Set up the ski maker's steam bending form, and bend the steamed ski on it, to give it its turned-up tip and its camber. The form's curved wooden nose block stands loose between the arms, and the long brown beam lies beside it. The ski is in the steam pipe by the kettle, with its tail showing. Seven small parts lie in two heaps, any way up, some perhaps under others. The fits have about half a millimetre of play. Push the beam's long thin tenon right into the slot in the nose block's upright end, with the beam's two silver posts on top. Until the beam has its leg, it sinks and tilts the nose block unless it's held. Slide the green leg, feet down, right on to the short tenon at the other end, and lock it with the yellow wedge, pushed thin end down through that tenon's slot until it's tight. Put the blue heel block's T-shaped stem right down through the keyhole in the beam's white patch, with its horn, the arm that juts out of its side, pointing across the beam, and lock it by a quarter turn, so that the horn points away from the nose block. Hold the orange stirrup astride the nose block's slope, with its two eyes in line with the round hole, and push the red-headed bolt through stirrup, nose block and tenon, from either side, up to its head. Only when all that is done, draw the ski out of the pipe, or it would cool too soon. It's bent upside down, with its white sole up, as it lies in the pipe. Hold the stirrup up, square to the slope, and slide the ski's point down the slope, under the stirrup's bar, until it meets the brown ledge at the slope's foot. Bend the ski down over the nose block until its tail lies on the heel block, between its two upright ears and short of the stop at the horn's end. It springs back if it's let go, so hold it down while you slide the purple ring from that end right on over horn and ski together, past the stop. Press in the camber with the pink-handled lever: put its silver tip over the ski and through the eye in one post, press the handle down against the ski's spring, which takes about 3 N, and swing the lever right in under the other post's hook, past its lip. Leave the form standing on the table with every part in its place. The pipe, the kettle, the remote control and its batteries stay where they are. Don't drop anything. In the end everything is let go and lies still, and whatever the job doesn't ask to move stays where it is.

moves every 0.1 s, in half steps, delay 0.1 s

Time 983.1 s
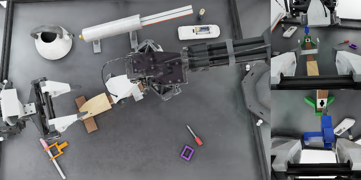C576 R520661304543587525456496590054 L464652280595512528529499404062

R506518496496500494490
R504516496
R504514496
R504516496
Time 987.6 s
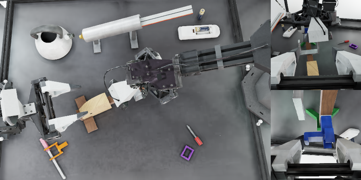C576 R520673304545586523456499590054 L464652280595512528529499404062

R500506498
R500506498
R500506498
R500506498
R500504500
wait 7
R508500496502478500507
R516498495502454500500
R516496501500442500500
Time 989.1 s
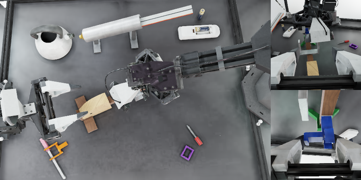C576 R521674304542586529446498584053 L464652280595512528529499404062

R512492505500440500500
R510492507500442500500
R508492506500442500500
R508492506500442500500
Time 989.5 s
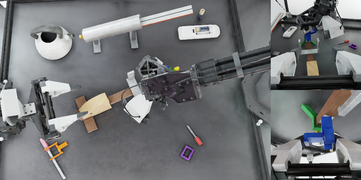C576 R522674305529586542420498560053 L464652280595512528529499404062

R506492508500442502500
R506492508500442502500
R506494508500442502500
R503494510500444502500
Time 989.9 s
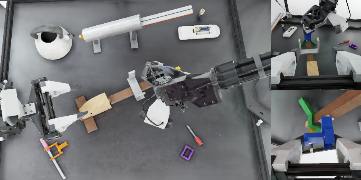C576 R523674306512586550404498527053 L464652280595512528529499404062

R501494510502444502500
R501494512502444502500
R501496512502442500500
R497498510500442500500
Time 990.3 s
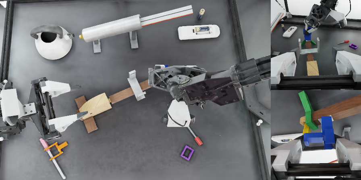C576 R523674308493586551400498491053 L464652280595512528529499404062

R493498510500444500500
R486498503500450502500
R478496497500458502500
R480498495500474502500
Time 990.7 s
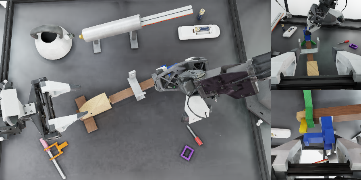C576 R522674308478586547408498461053 L464652280595512528529499404062

R488496495500488502500
R492496496
R496496496
R496496496
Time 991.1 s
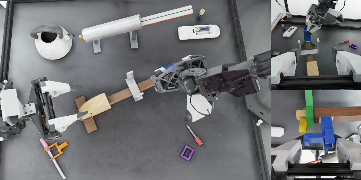C576 R521674308476586546410498457053 L464652280595512528529499404062

R496496496
R496496496
R496498496
R496496498
R498498498
R498498498
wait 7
R500498500500504500490
R498498498500506500490
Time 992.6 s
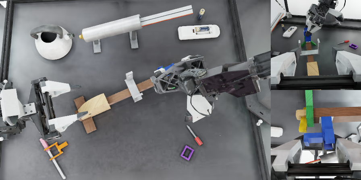C576 R521674308475586546410497457053 L464652280595512528529499404062

R498498500500508500490
R498498502500510500490
R498500502500508502490
R498500504
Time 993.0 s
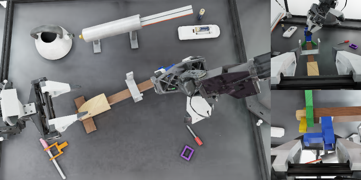C576 R521674307477586546409497460053 L464652280595512528529499404062

R496500504
R496500506
R496502504
R496500504
